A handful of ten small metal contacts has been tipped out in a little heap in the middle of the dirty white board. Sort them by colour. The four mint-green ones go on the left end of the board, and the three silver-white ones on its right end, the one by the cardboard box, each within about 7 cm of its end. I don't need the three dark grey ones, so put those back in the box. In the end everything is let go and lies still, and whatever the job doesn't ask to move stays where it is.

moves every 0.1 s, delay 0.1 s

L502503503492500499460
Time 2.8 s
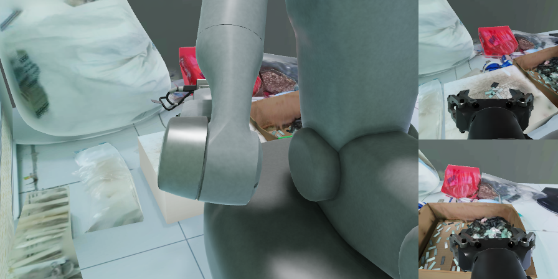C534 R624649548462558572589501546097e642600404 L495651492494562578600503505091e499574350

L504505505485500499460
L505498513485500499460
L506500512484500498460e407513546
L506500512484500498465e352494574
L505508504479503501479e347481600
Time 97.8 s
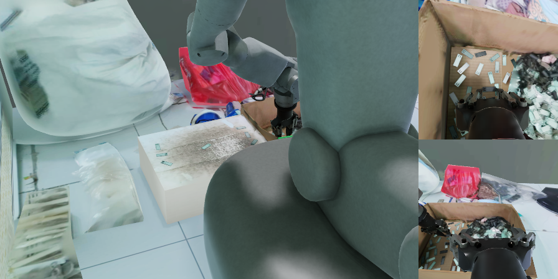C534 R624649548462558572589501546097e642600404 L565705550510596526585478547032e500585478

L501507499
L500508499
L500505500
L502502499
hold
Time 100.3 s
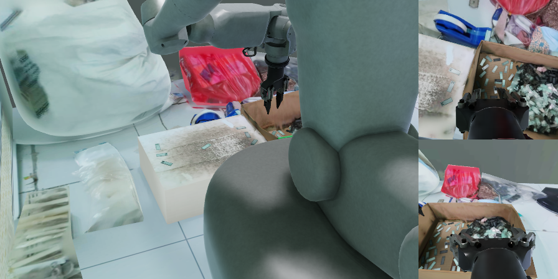C534 R624649548462558572589501546097e642600404 L549667537504599515578488562041e474576474

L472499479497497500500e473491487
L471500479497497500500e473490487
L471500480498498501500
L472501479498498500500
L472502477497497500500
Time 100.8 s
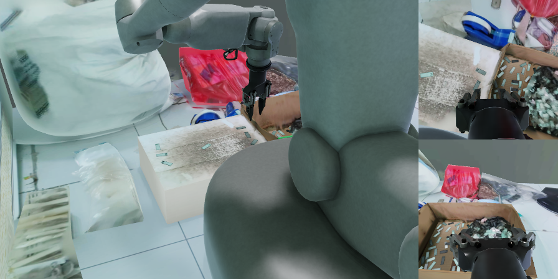C534 R624649548462558572589501546097e642600404 L534667527503599510575491566041e461573467

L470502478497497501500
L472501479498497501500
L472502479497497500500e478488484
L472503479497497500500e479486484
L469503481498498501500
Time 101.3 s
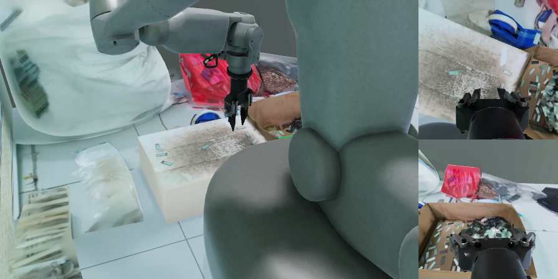C534 R624649548462558572589501546097e642600404 L519669516501600505571496570041e451569458

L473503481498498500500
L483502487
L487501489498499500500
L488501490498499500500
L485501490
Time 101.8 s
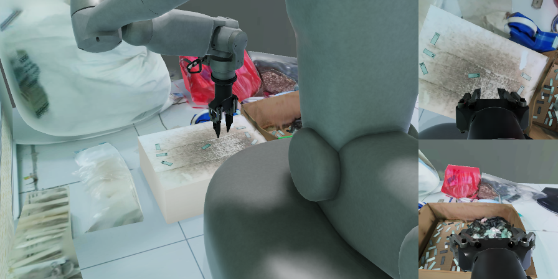C534 R624649548462558572589501546097e642600404 L509671509501600502569498572041e445566451

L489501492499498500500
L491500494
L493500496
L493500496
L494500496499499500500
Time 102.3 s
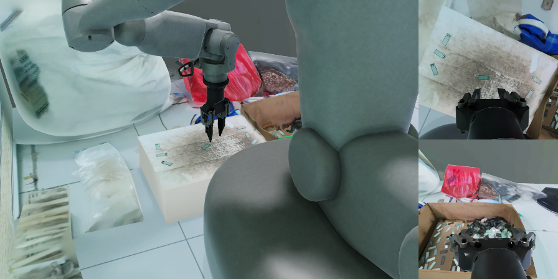C534 R624649548462558572589501546097e642600404 L505672506500600501568499573041e442564448

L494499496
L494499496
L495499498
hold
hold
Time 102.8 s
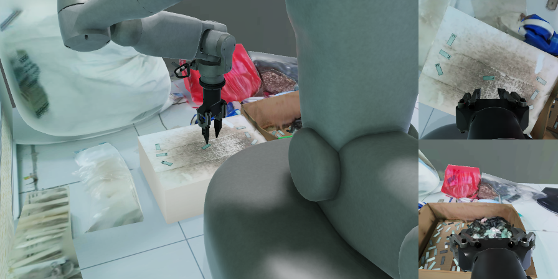C534 R624649548462558572589501546097e642600404 L503672504500600500568500574041e441563447

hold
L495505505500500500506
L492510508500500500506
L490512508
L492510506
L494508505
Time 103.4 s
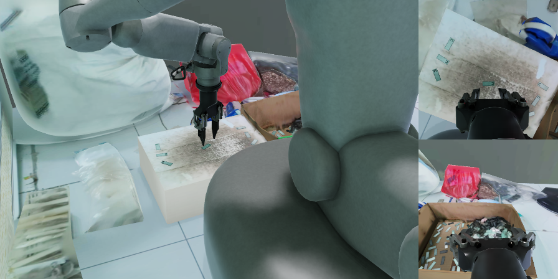C534 R624649548462558572589501546097e642600404 L500675507500600500568500574046e442564447

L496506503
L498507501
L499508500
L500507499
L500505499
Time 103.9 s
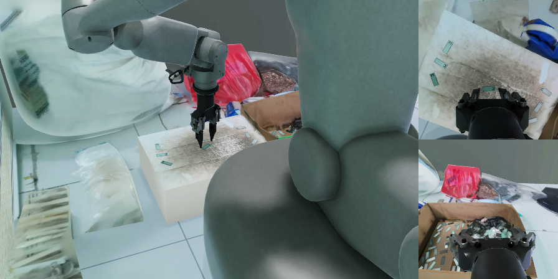C534 R624649548462558572589501546097e642600404 L499679508500600500567500574046e442565448

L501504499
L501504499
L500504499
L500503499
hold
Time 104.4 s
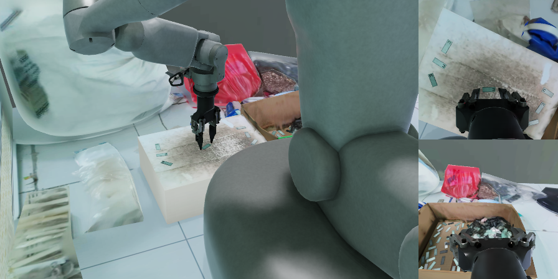C534 R624649548462558572589501546097e642600404 L499680508500600500567500574046e443565448

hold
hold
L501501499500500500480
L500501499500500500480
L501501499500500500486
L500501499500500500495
